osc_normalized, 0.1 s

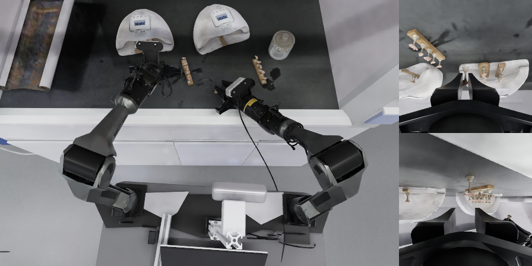R 389 -12 59, 67 65 -34, -70 71 -2, 26. L 433 201 99, 67 -1 -74, 2 100 0, 9. Camera -44 40 852, 31 2 -95, 5 -100 0

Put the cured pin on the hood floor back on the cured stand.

[-0.001, 0.000, -0.002, 0.000, 0.000, 0.000, 0.39, 0.000, 0.000, 0.000, 0.000, 0.000, 0.000, 0.82]
